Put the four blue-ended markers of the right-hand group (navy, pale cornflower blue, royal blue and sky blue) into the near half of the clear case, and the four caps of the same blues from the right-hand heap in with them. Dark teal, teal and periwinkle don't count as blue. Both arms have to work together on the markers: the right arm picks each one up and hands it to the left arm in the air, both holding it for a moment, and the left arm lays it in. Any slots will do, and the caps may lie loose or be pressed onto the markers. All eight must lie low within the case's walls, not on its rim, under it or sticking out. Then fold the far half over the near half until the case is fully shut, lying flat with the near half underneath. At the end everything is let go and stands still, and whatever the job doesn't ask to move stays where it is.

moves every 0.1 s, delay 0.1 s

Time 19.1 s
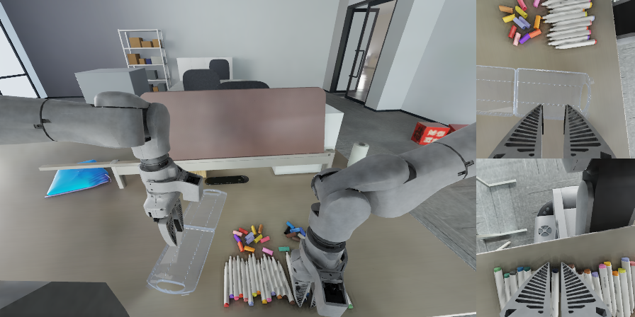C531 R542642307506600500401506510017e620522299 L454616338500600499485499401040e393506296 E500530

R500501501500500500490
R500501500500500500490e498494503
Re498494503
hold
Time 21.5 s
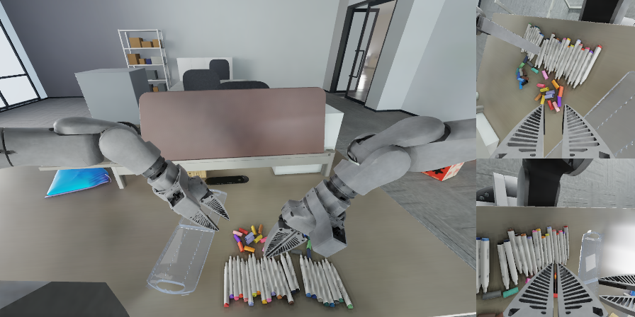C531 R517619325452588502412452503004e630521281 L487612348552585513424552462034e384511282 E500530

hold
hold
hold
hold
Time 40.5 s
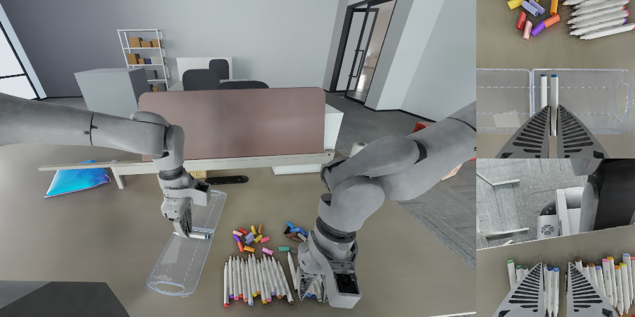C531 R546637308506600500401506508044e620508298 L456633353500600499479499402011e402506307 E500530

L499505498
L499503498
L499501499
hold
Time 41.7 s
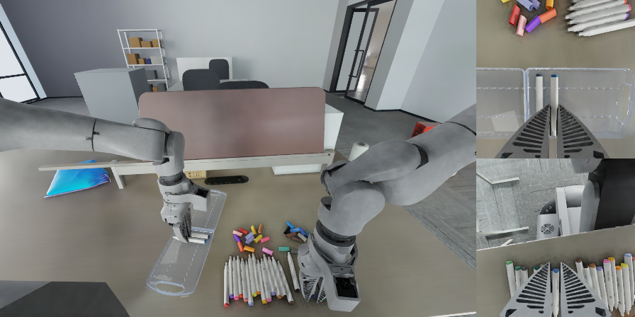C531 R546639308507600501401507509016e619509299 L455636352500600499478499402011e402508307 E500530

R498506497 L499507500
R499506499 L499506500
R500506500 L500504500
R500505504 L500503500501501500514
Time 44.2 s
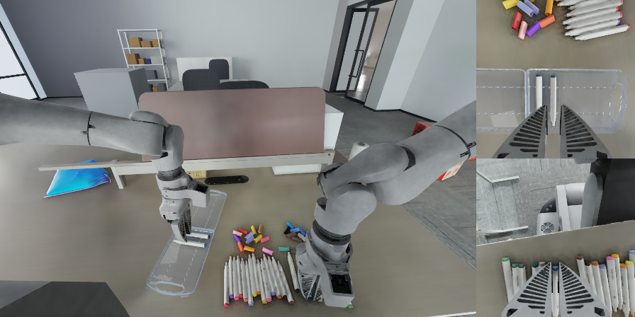C531 R546640311507600501401507508011e619509300 L457628351500600499479499402031e400505304 E500530

R491463506 L527478502511526488500
R480467515501499511500 L530483500513531485500
R470474521502498522500 L533484500513530484500
R464478527502499527500 L534486499512530485500
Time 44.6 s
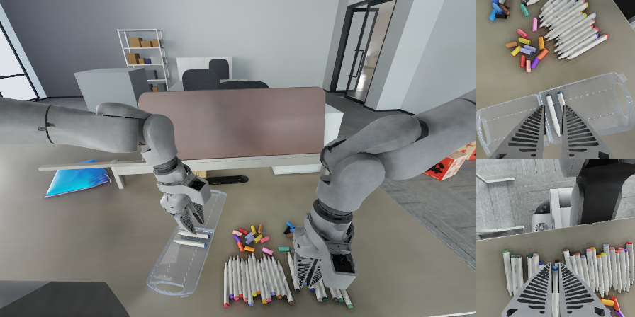C531 R539629313497600500400497506010e622507295 L468621352518598510448518417032e393503295 E500530

R461480528502499528500 L534488498512531485500
R462484528501498527500 L534490498512531485500
R462487526500498527500 L534492496512530485500
R463490524501498527500 L534493496512530485500
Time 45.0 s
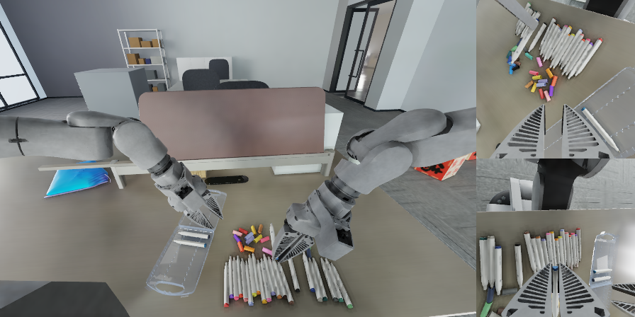C531 R519619327453588502412453502010e629515284 L485615353548587513423548457032e388507289 E500530

R465493520500498526500 L535493496512531485500
R477502511499499514500 L535494494511531486500
R487512502 L535494492511532486500
R492507501 L529507492506519492500
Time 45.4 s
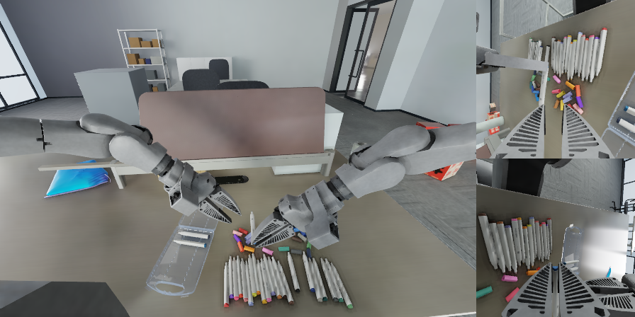C531 R509617332434575502425434500010e629520285 L498610353567574505426567498032e391509295 E500530

R497503502 L522520491499506499500
R499500502 L516520496
R499500502 L513517498
R499500502 L508513499
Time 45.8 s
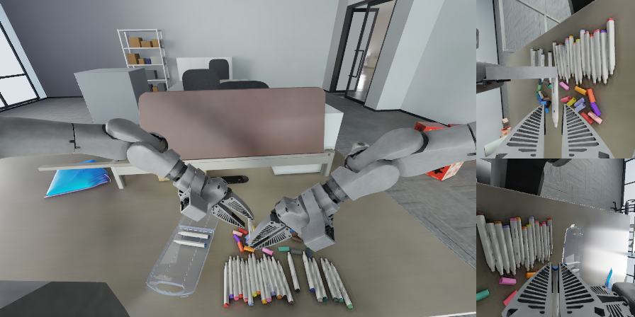C531 R508619332434576501424434500010e628520287 L507615352570571499429570507032e397512303 E500530

R499499502 L505509499
R499499502 L501506499500500500468
L500504499500500500468
L499503498500500500488
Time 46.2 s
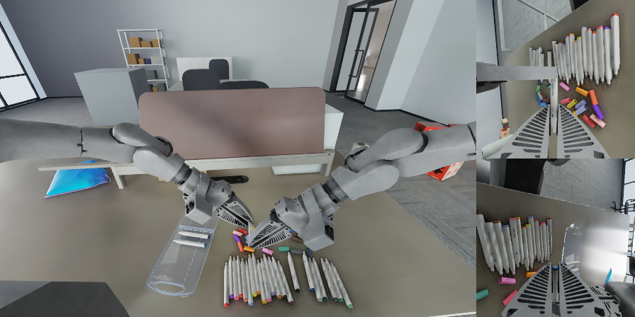C531 R507619332434575502425434500010e628520287 L509617352570571499429570507011e398513304 E500530

L499502498500500500490
L499502498500500500490
L500503498500500500490
L500503498
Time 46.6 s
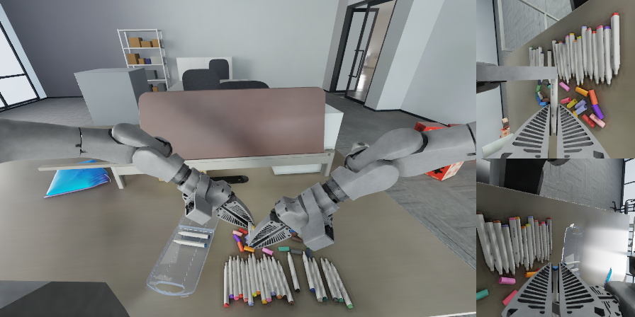C531 R507619332434575502425434500010e628520287 L509617352570571499429570507011e398513304 E500530

L499502498
L499502498
L499502498
L499502498
L499502498
L499502498
L499502498
R500500500500500500535 L499502498
R500500500500500500535 L499502498
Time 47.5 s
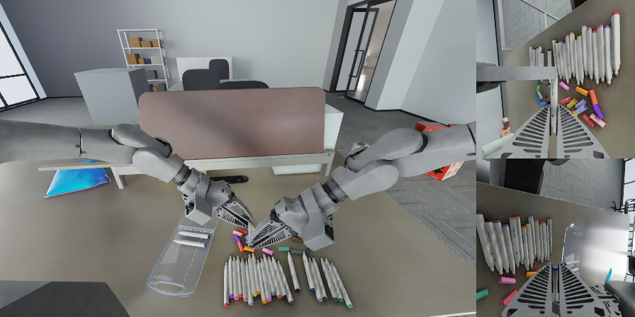C531 R507618333434575502425434500018e628520287 L509617352570571500429570507011e398513304 E500530

R501501498500500500520
R501501498
R501502498
R501502499
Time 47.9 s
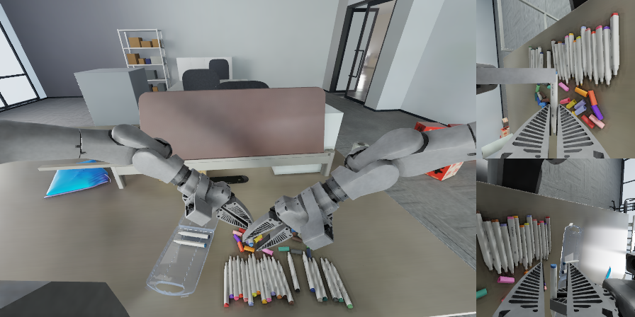C531 R507618333434575502425434500044e629520285 L509618352570571499429570507011e397513302 E500530

R501502499
R512496497 L488494499
R524489494 L476488498
R534494488500500489500 L467491500495487506490
R539504483500501478500 L463499500490474513490
R539506480500502474500 L462501502489468515490
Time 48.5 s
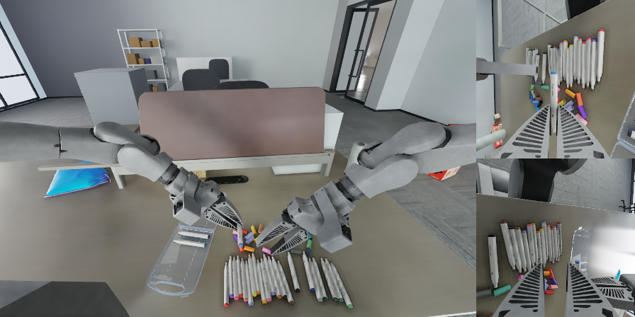C531 R519619328443582501418443501044e631519281 L498617349565576502424565494011e392511297 E500530

R540509480500503473500 L462501502489468514490
R541513479500502472500 L461503500488468514490
R541516477500502472500 L461505499488468515490
R538519476499502474500 L461507498488468515490
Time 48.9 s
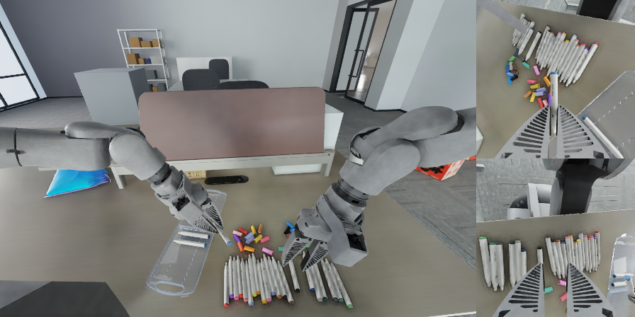C531 R539625318485599502401485506044e628511284 L480619348539591513427539444011e387508287 E500530

R535522476498501475500 L461509496488468515490
R522527484499500486500 L462510495487468515490
R510531489499499496500 L463510495487469515490
R504520494e497505506 L466512497489471515490
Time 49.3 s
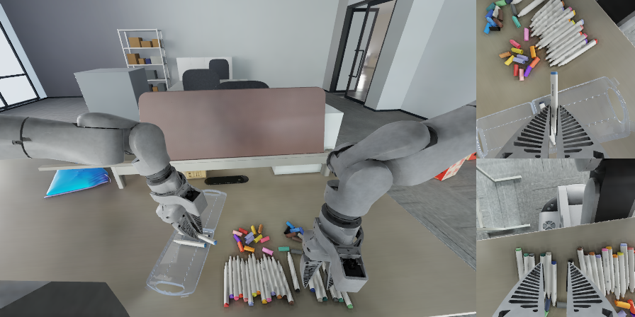C531 R549635312506600501400506506044e623508294 L463624345514599507456512411011e391505293 E500530

R502509497 L468515497489473515490
R501503501 L479523497493485509490
L490530498498496503490
L496523497
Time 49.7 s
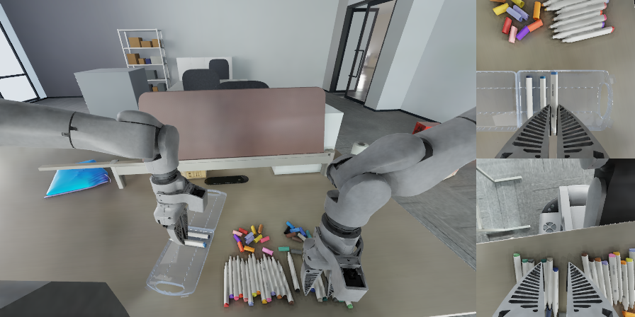C531 R549637311506600501400506506044e622509295 L454632344500600499478499403011e398506303 E500530

L499511499
L500503501
hold
hold
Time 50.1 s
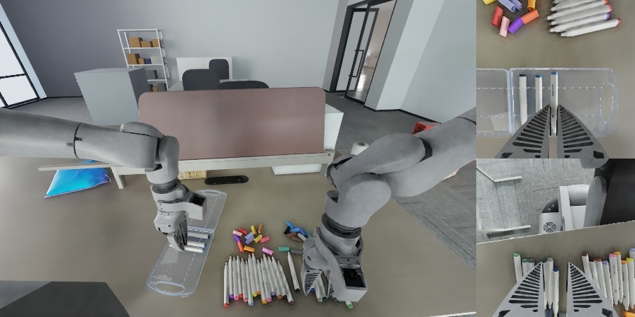C531 R549638311506600501400506506044e622509295 L454635344500600499478499402011e398508303 E500530

hold
R499503499500499500462 L497503502
R499505497500498500462 L495506503
R499507497500499500483 L496507502
R499508498500500500506 L498507501
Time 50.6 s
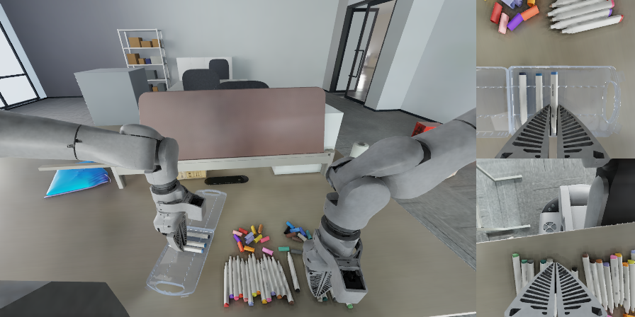C531 R549639311506600501400506505000e622509296 L453637344500600499478499403011e398509303 E500530

R500507499500500500506 L499505500
R500507500500500500505 L500504500
R500504500500500500517 L500503500500499500514
R500502500499500500517 L500502500500499500506
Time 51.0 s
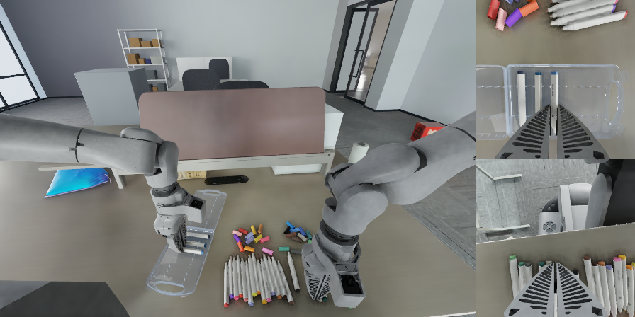C531 R549642311506600501400506505005e621510297 L453639344500600499478499402011e398509303 E500530

R500501504500500500509 L500500500
R500500506 L500498500
R499499504 L500498501
R499499504 L500495501
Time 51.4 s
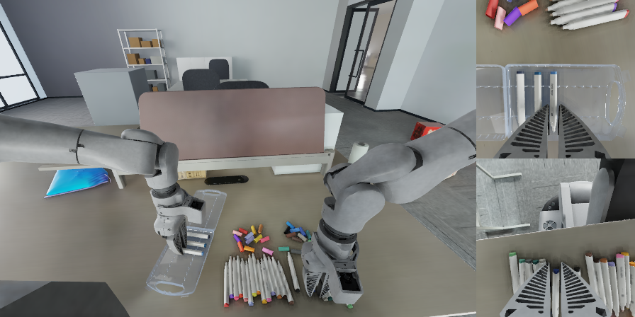C531 R550642313507600502400507505017e621511297 L453639344500600499478499402017e398510304 E500530

R499499506 L500493500
R499499504 L500494499
R498499500 L500494499
R498499499 L500493498
